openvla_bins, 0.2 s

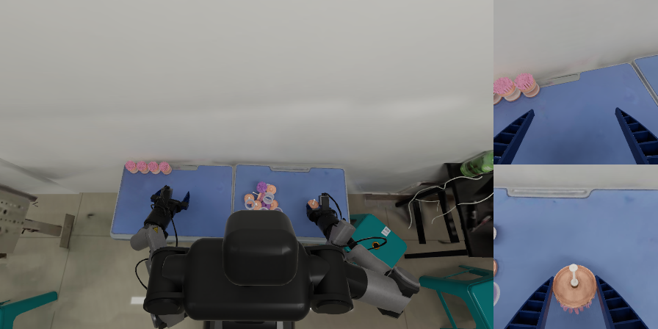R 328 201 1300, -12 -32 94, 99 -5 11, 50. L -323 125 1219, 19 -55 81, 97 22 -8, 102. Camera 1364, -1 -36 -93

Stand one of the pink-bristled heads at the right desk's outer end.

147 128 132 158 131 128 21 128 128 128 128 128 128 255
